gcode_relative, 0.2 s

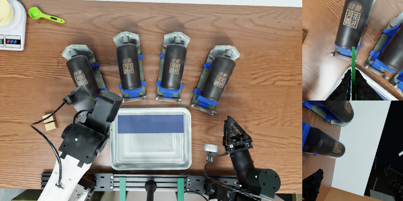R 267 -241 221, 94 25 -22, 16 26 95, 89. L 308 184 196, 37 28 -88, 64 -77 3, 4. Camera 301 6 851, 4 0 -100, 3 -100 0

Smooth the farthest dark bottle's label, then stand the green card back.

T1 G91 G1 X-0.1 Y0.4 Z-0.5 A0.0 B0.0 C-0.1 S89.3
T2 G91 G1 X-14.0 Y43.0 Z-12.6 A2.7 B-0.5 C14.0 S0.0
